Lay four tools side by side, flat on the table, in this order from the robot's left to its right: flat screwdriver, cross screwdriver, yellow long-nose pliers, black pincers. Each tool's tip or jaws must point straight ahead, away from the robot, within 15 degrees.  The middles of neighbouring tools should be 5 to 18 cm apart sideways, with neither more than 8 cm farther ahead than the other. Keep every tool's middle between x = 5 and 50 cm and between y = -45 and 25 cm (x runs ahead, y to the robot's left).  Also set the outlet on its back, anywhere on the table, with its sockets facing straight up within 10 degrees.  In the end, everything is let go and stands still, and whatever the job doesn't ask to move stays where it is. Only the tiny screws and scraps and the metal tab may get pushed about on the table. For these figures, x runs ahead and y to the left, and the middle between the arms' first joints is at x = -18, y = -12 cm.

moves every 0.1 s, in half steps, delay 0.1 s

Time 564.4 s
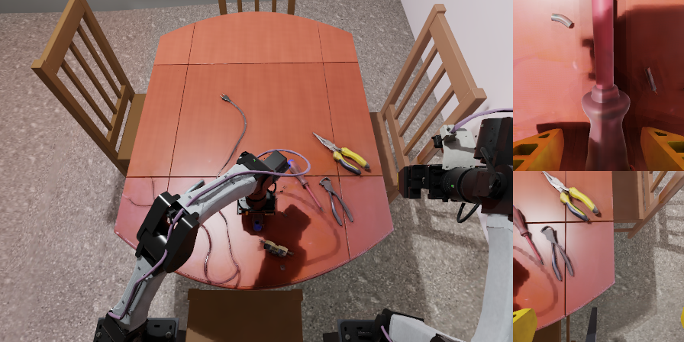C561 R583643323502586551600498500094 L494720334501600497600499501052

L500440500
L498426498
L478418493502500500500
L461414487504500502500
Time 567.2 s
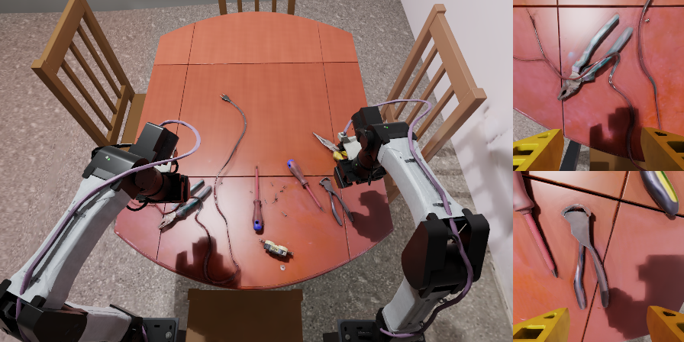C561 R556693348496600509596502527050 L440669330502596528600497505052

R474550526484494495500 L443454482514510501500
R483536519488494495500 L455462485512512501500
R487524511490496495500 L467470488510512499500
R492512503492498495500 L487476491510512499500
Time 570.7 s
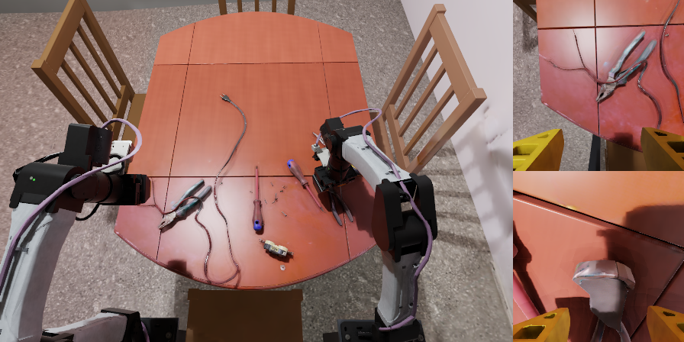C561 R548715353499600497594502534050 L425658327503592539600497500052

R498522500
R498520498
R498516498
R498516496
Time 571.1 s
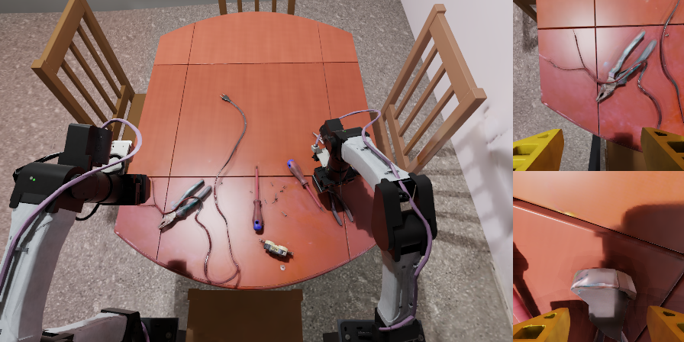C561 R548716354499600498594502534050 L425658327503592539600497500052

R498514496
R498514496498500500492
R498510496498500500492
R498506498500500500484
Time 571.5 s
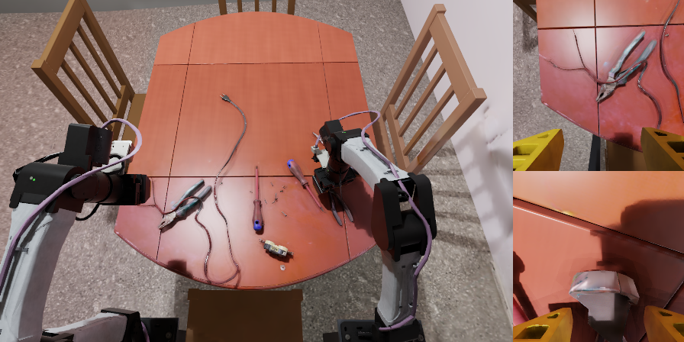C561 R548718354499600497594502534043 L425658327503592539600497500052

R498502500500500500484
R498500500500500500484
R500498502502500500484
R500498502502500500484
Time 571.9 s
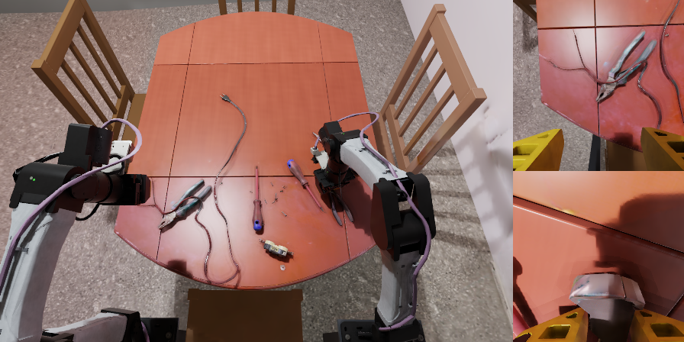C561 R548718353499600497594502534026 L425658327503592539600497500052

R500498502500500500492
R500496502502500500492
R500480502502500500492
R500464502
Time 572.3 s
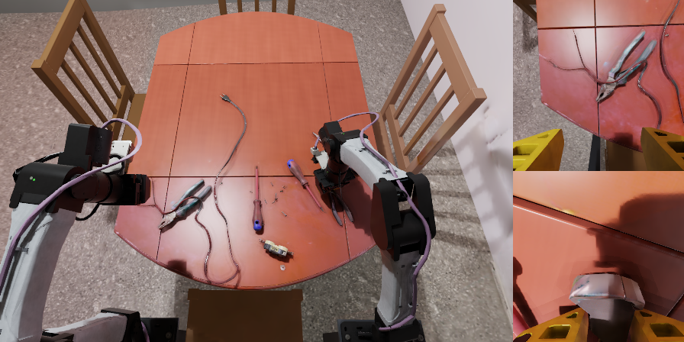C561 R548718353499600497594502534026 L425658327503592539600497500052

R500440502
R500416502
R500424502
R502440494
R503458488
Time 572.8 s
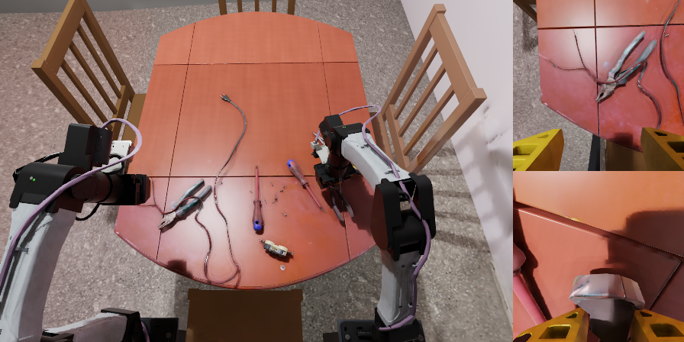C561 R548713355499600497594502534026 L425658327503592539600497500052

R503460488
R502460494
R500460496
R500462498
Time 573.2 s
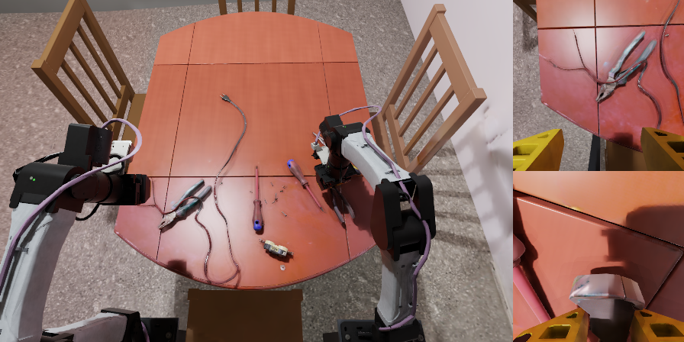C561 R548712353500600495594502534026 L425658327503592539600497500052

R500466504
R500478504
R500494502
R500506500
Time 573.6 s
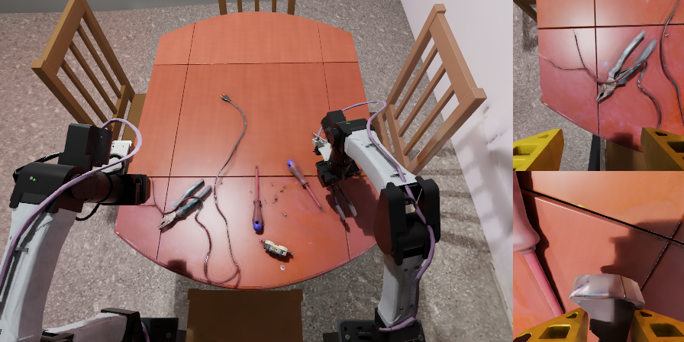C561 R548707354499600498594501534026 L425658327503592539600497500052

R500508498
R500508500
R500508500
R500508500
R500508500
R500508500
R500508500
R500508500
R526504496498516500490
R555502492498534500490
R577506487498548500490
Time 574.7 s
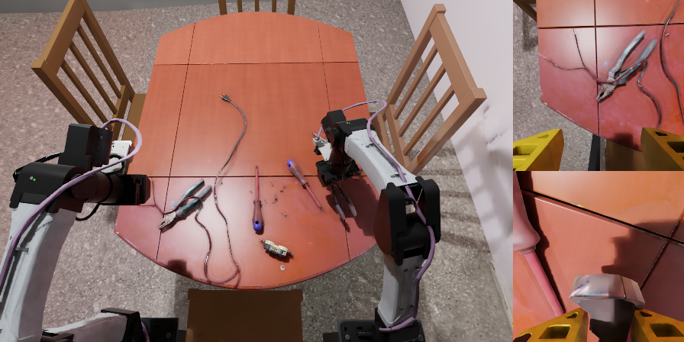C561 R549708353499600497595501531026 L425658327503592539600497500052

R593504486500556500490
R567492494504542500490
R548494499510534501490
R536502502512528501490
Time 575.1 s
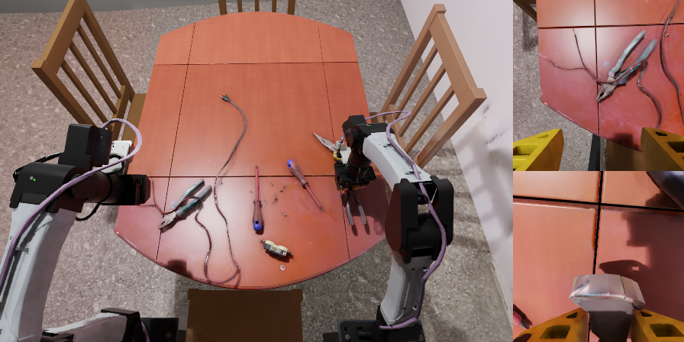C561 R562711351500600494600501507026 L425658327503592539600497500052

R530512498510526501490
R524516502508520503490
R520514505510514503490
R512512507510508503490
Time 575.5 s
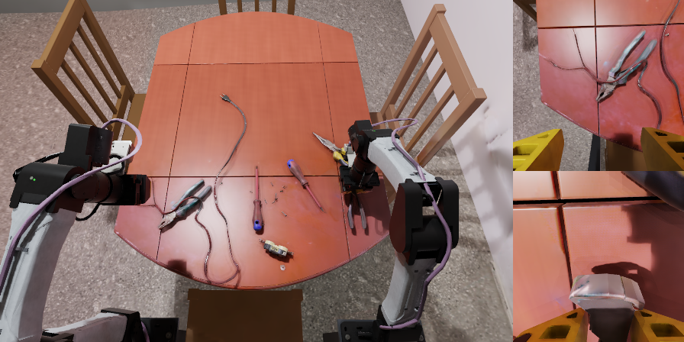C561 R565715350500600494600500498026 L425658327503592539600497500052

R506506506508506503490
R504502506508504503490
R504504506508504503490
R504504502506504502490
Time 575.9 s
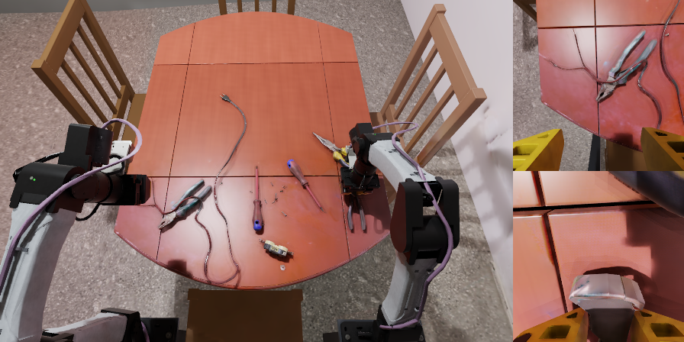C561 R565717350500600496600500497026 L425658327503592539600497500052

R504504502
R504502504504504502490
R504500502
R504500500
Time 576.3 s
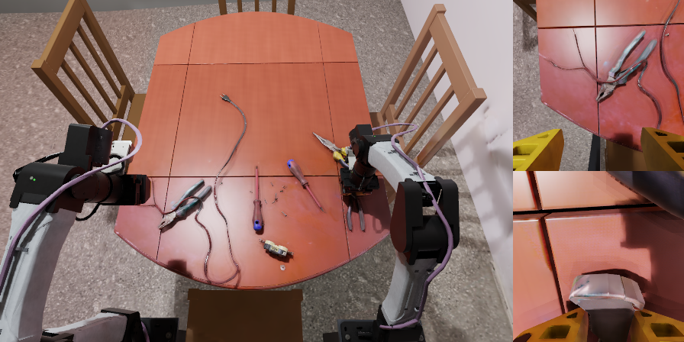C561 R565718350500600497600500497026 L425658327503592539600497500052

R504500498
R504500498
R504500502502502502526
R503498508502502502526
R503498508502502502519
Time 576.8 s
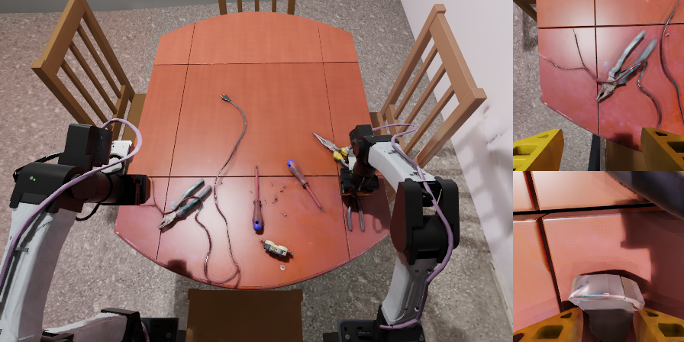C561 R566718350499600497600500496049 L425658327503592539600497500052

R501498508
R501498508
R501498508
R501498508
R501498508
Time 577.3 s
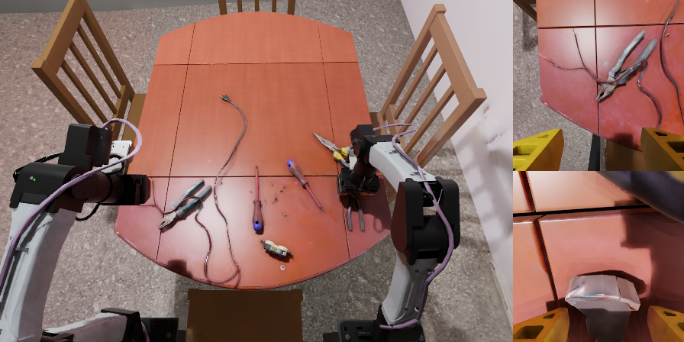C561 R566718351499600497600500496051 L425658327503592539600497500052

R500500504
hold
R498504500
R498504500
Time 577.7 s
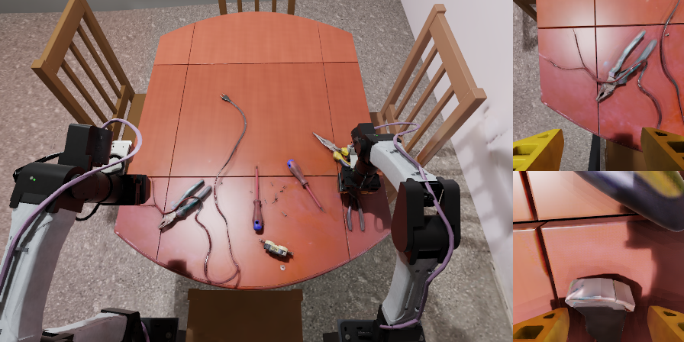C561 R566718352499600498600501496051 L425658327503592539600497500052

R498504500
R498504498
R500504498
R500504498
R500504498
R500504498
R500486498
R500466498
R500440498
R500422496
R476422500502498496500
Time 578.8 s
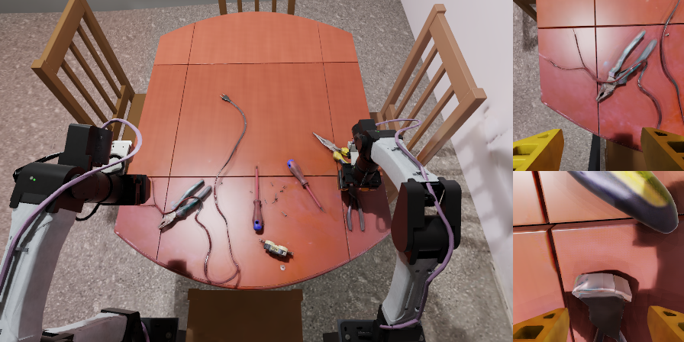C561 R566713353499600498600501496051 L425658327503592539600497500052

R452426505504498494500
R454444501504498494500
R439458508507496492514
R437474512507498490514
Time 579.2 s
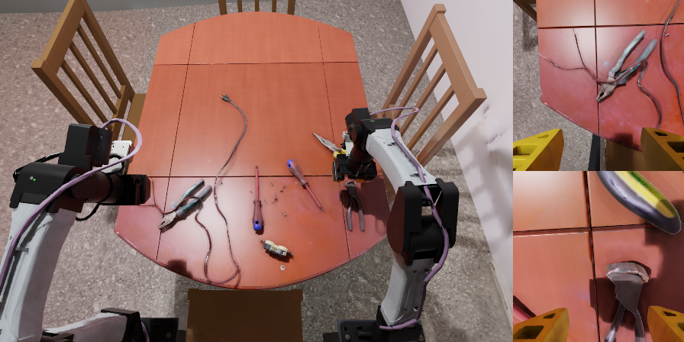C561 R558705356499600501600501498057 L425658327503592539600497500052

R432482521509500489507
R424492527509500489500
R424502527507500486500
R430506525505502486500
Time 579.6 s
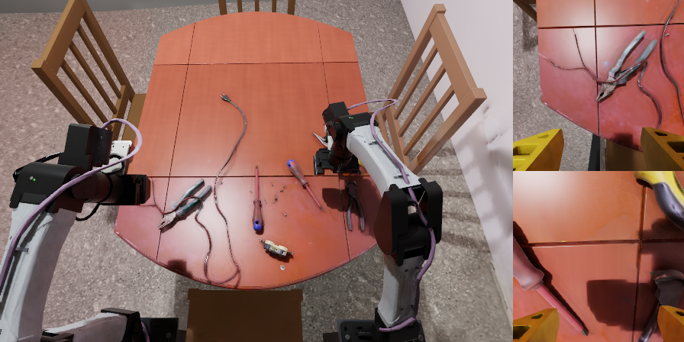C561 R545702361501600507600499500064 L425658327503592539600497500052

R432502527507502484500
R434498526509502485500
R442498522507502486500
R453498517505502486500
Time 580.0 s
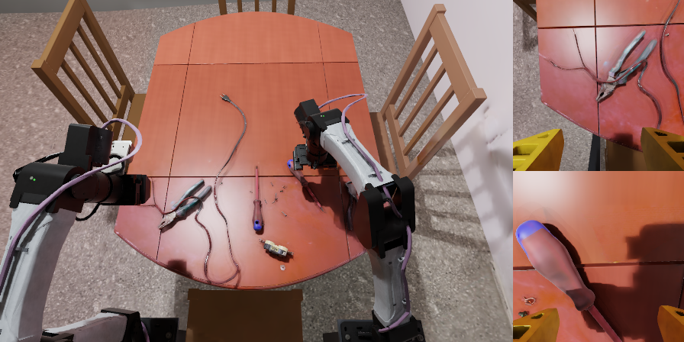C561 R532703366505599512600495501064 L425658327503592539600497500052

R467500512505504486500
R477502508503504486500
R484502503501502488500
R488502503501502490500
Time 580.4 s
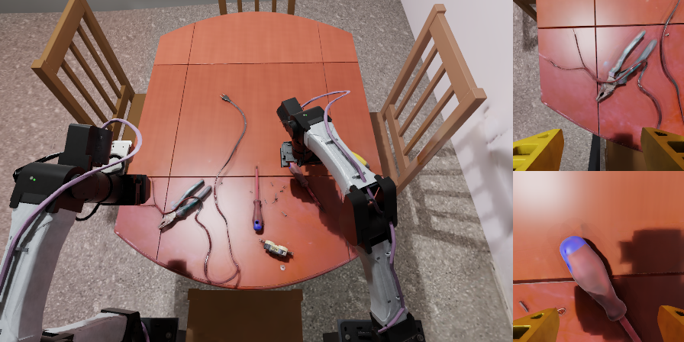C561 R525702369507599515600493500064 L425658327503592539600497500052

R492502499501502490500
R492502499501500490500
R490502501503500490500
R488502503503500490500
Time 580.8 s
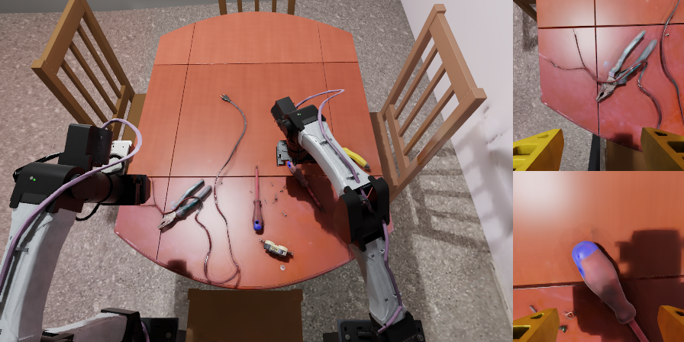C561 R523702370508598515600492500064 L425658327503592539600497500052

R488504503503500490500
R494504502501500490500
R500504498501500492500
R506504496501500492500
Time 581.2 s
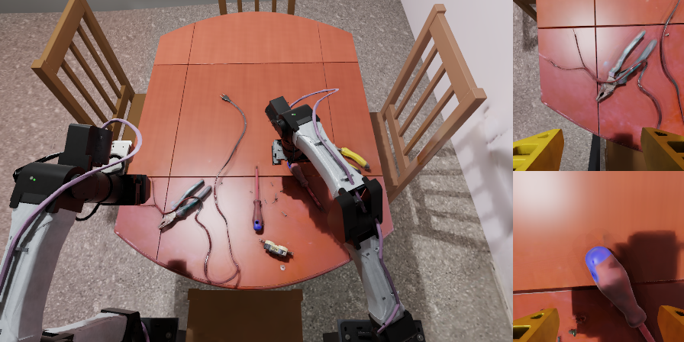C561 R520703371509598516600491500064 L425658327503592539600497500052

R506502496501500492500
R506502496501500492500
R506502496501500492500
R504502496500500494500
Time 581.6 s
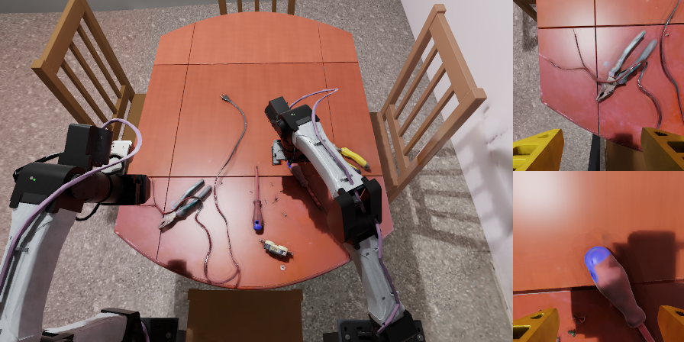C561 R521703371510598517599489500064 L425658327503592539600497500052

R502502496
R502502496
hold
hold
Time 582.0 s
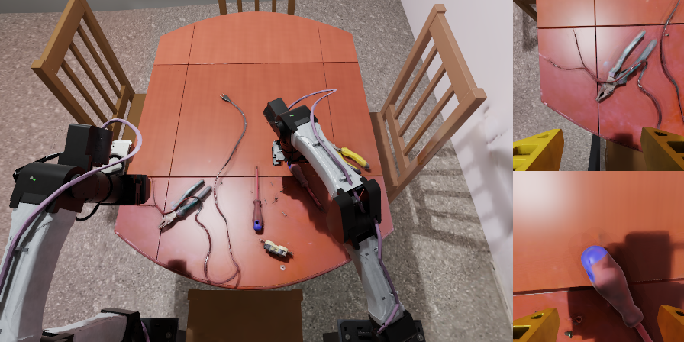C561 R521703370512598517599487500064 L425658327503592539600497500052

hold
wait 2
R502522502498498500500
R506546504496496500500
R505558510
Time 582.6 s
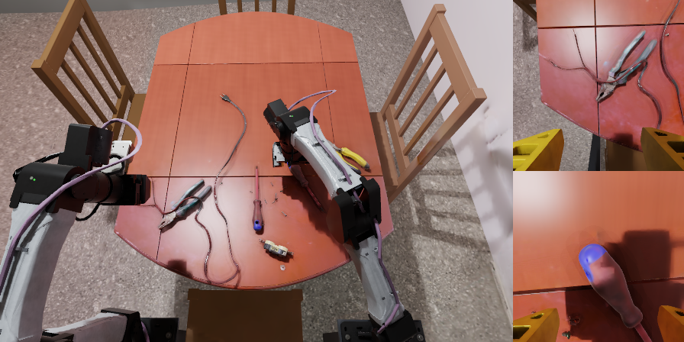C561 R522706369514598514599486500064 L425658327503592539600497500052

R505554520
R498540526508496505500
R498532526508496505500
R498522524508498505500
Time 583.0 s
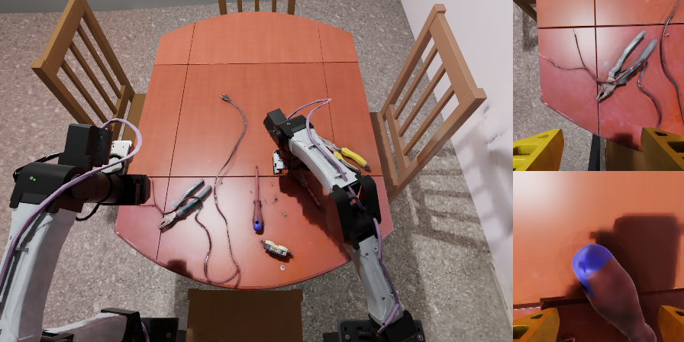C561 R522715368515598512599485502064 L425658327503592539600497500052

R500516524508498505500
R503514522506498504500
R505512518
R503506518
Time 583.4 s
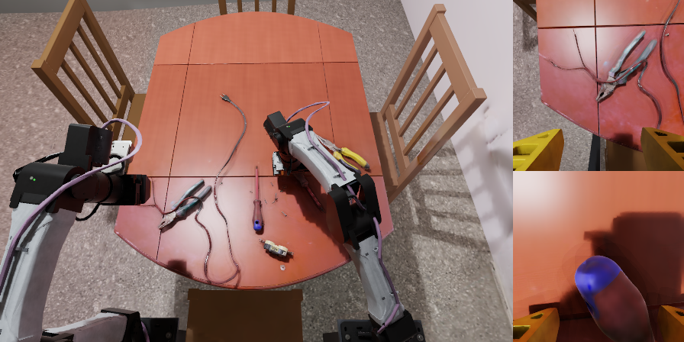C561 R522716370514598514599486502064 L425658327503592539600497500052

R503506514
R501506512
R501506512
R501506512502498502494
